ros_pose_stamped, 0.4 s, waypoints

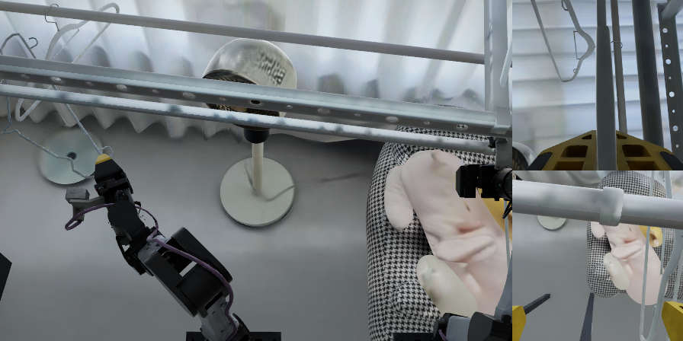R 274 -277 318, 48 0 -88, 1 -100 1, 94. L 362 509 220, 91 40 8, -8 -3 100, 6. Camera -248 179 1445, 43 0 -90, 1 -100 0
right_pose: {position: {x: 0.2742, y: -0.2767, z: 0.3182}, orientation: {x: 0.969, y: 0.005, z: 0.247, w: 0.004}}
right_gripper: {position: 0.0944}
left_pose: {position: {x: 0.3620, y: 0.5089, z: 0.2205}, orientation: {x: 0.370, y: 0.568, z: 0.614, w: 0.404}}
left_gripper: {position: 0.0056}

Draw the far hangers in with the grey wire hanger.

right_pose: {position: {x: 0.2743, y: -0.2767, z: 0.3183}, orientation: {x: 0.969, y: 0.005, z: 0.247, w: 0.004}}
left_pose: {position: {x: 0.3641, y: 0.5057, z: 0.2214}, orientation: {x: 0.372, y: 0.562, z: 0.617, w: 0.406}}
left_gripper: {position: 0.0000}
